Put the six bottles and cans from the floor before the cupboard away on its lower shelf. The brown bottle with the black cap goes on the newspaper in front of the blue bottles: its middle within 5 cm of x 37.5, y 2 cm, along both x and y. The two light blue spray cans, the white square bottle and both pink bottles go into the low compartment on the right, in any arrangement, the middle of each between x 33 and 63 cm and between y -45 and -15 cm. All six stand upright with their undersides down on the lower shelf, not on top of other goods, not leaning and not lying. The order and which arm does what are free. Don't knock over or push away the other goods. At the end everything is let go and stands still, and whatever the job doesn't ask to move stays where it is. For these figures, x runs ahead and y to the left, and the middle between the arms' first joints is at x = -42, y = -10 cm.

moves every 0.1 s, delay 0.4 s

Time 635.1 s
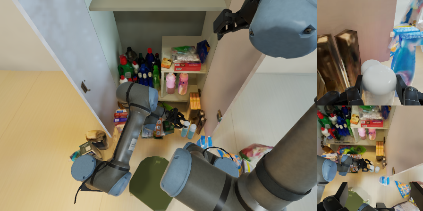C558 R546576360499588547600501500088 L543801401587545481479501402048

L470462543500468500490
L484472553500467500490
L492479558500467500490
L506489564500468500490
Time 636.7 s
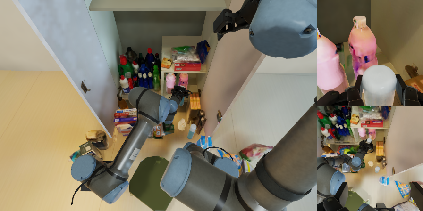C558 R546576360499588547600501500088 L539775471531544584594500465048

hold
hold
L503504512
L507506524
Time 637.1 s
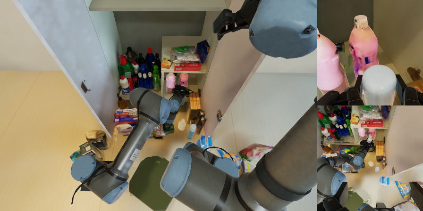C558 R546576360499588547600501500088 L539776470532545583594499465048

L513509537
L516510539
L523508534
L526506526
L530504519
L531504517
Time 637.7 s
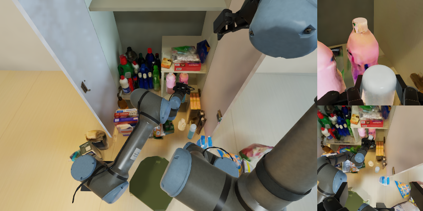C558 R546576360499588547600501500088 L542777479532545584594499465048

L531503516
L531503515
L529503514
L527504513
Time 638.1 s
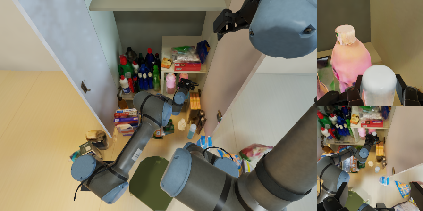C558 R546576360499588547600501500088 L552779489532545584594499465048

L517506508
L508507503
L501508499
L501507499
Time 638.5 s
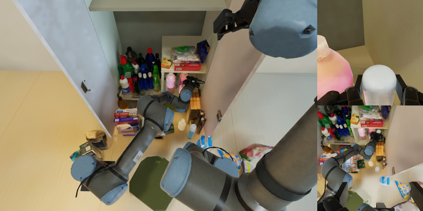C558 R546576360499588547600501500088 L564779495532545584594499465048

L500506499
L500505499
L500505498
L500505498
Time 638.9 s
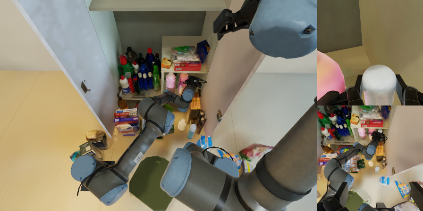C558 R546576360499588547600501500088 L566781496532545584594499465048

L500505498
L500505498
L500505499
L500505499
L500505499500500501515
L500505498500500501515
L500505498500500501515
L499504499499500500510
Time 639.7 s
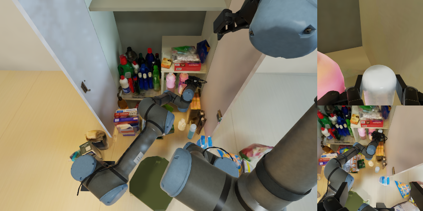C558 R546576360499588547600501500088 L566781497532544584594499465048

L500502499
hold
hold
hold
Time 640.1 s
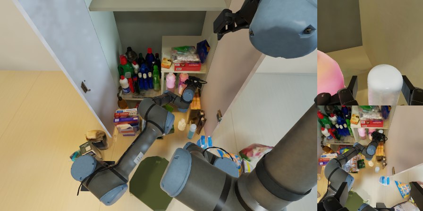C558 R546576360499588547600501500088 L566782496531545584594500465063

hold
hold
hold
hold
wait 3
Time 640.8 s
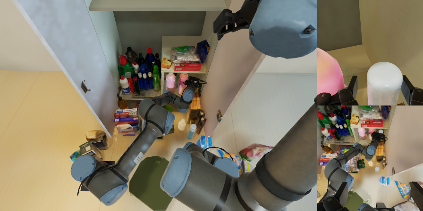C558 R546576360499588547600501500088 L566782496531545583594500465063

L495499487
L491499474
L486498459
L485497455
L479500449500505501500
L476503447499509501500
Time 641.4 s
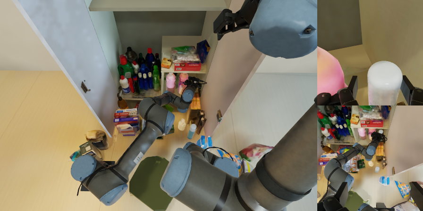C558 R546576360499588547600501500088 L565782494531545584594500465063

L469511444497518502494
L464517445496523502494
L463525443496525502492
L466528443497522502500
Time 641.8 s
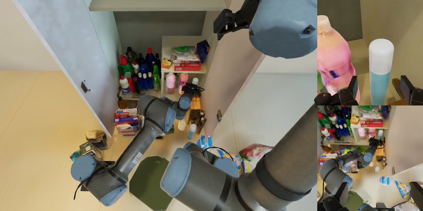C558 R546576360499588547600501500088 L557782474535546582592500460063

L470532442497517502500
L472533443498515502500
L477538442498512502500
L478542442498510503500
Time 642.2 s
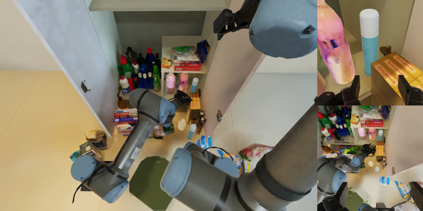C558 R546576360499588547600501500088 L546788457553550568579500439056

L482544443498506502500
L483543446498504502500
L488537455
L492531462
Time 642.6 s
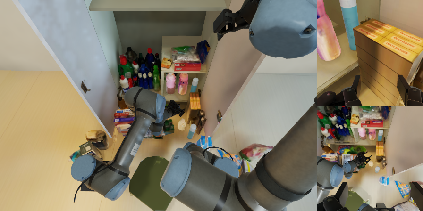C558 R546576360499588547600501500088 L535802433564553556565500424055

L496518479
L498510490
L499503499
L499503499
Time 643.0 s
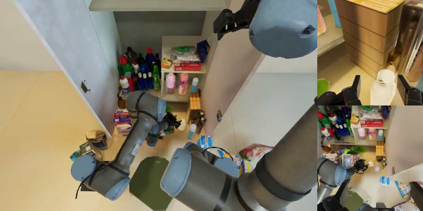C558 R546576360499588547600501500088 L530813419565555553563500422055

L499503499
L499502499
hold
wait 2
L508509505
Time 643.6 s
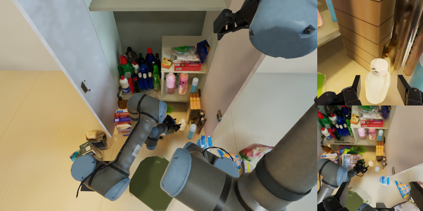C558 R546576360499588547600501500088 L529816415565555552563500422055

L516518510
L523523515
L524522516
L522514516
L519508514
L512502509
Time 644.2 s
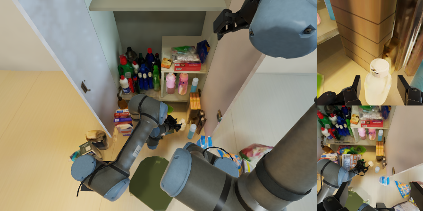C558 R546576360499588547600501500088 L533822418565555552563500422055

L508501505
L503500502500501500460
L502500501500501500460
L501500500500500500460
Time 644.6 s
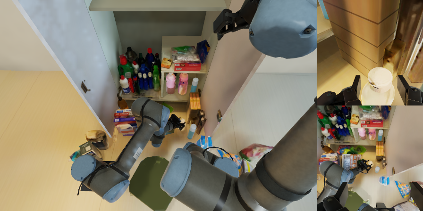C558 R546576360499588547600501500088 L540826423565555552563500422055

L501500500500500500462
L500500500500500500466
L501500500500500500466
L500500501500499500466
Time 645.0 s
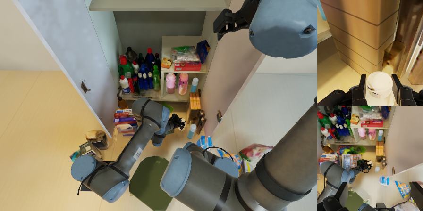C558 R546576360499588547600501500088 L541826423565555552562500422035

hold
hold
hold
hold
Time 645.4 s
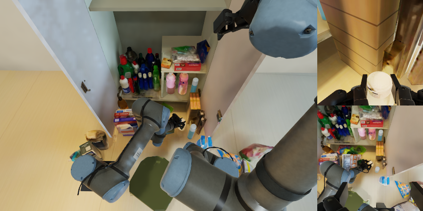C558 R546576360499588547600501500088 L541826423565555552562500422034

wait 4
L500487504500497500490
L500474509500494500490
L500457522500485500490
L500450534500478500490
L498445543500473499490
L496444546500472499490
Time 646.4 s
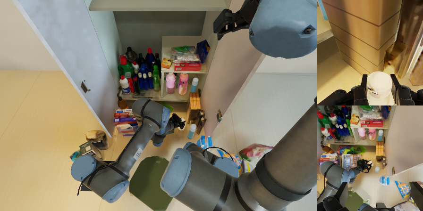C558 R546576360499588547600501500088 L541823424563556554565500424034

L489448552501471499490
L484452556501471500490
L477460559501471500490
L475464558500472499490
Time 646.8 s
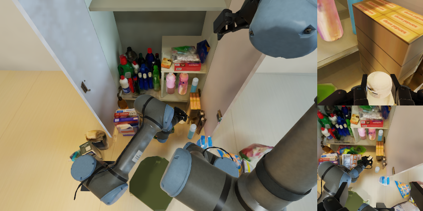C558 R546576360499588547600501500088 L540808436547556568582500443034

L477473549501476499490
L480479541501481499490
L489488523501490500490
L494494511500496499490
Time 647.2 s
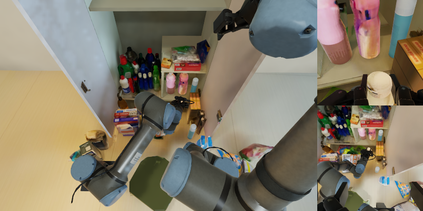C558 R546576360499588547600501500088 L533791458515556581598501481034

L499497501
L500497501
L500495502
L500496502
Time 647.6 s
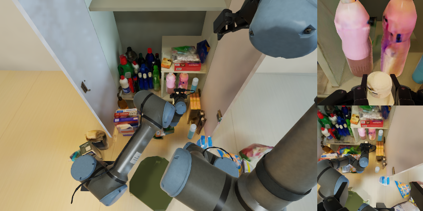C558 R546576360499588547600501500088 L528787468502556583600500497034

L500496501
hold
hold
hold
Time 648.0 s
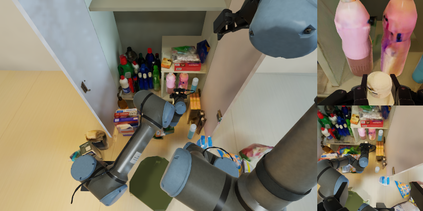C558 R546576360499588547600501500088 L528787468502556583600500497034

hold
L501503514
L502506527
L502510542
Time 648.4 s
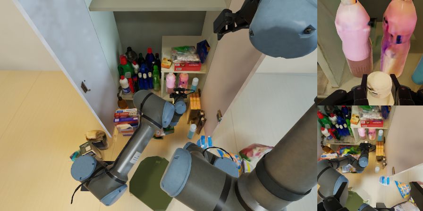C558 R546576360499588547600501500088 L528786468503556583600499497034

L502513543
L502511542
L503508536
L501508521
L501509510
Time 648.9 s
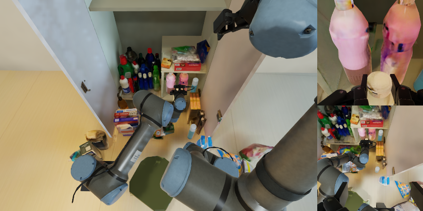C558 R546576360499588547600501500088 L529788481503555583600499497034

L499510501
L500509501
L499507499
L500505499
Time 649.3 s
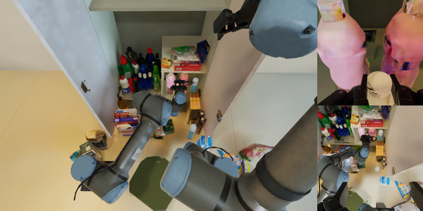C558 R546576360499588547600501500088 L530790490503555583600499497034

L500503499
L500503499
L500503499
L500503499
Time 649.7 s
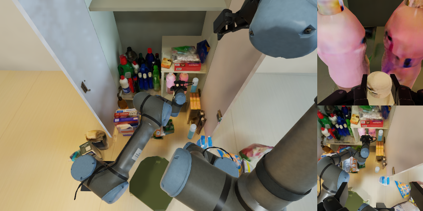C558 R546576360499588547600501500088 L530792490503555583600499497034

L500502500
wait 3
L500502499500500501517
L500501499500500501517
L499501499500500500517
L499501500500500500511
